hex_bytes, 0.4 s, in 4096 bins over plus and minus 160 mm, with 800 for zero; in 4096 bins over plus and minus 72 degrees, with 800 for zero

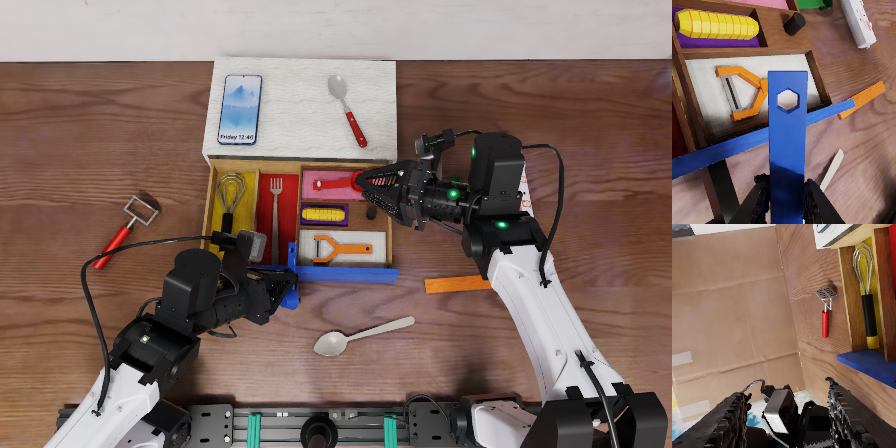R 51 619 271, -91 27 30, 24 96 -15, 37. L -76 722 154, 70 57 43, 72 -60 -35, 15. Camera 866, 1 95 32, 100 -1 0

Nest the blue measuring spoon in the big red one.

7F98088088027FD803981AB39EC99E5E289D4C7FFF
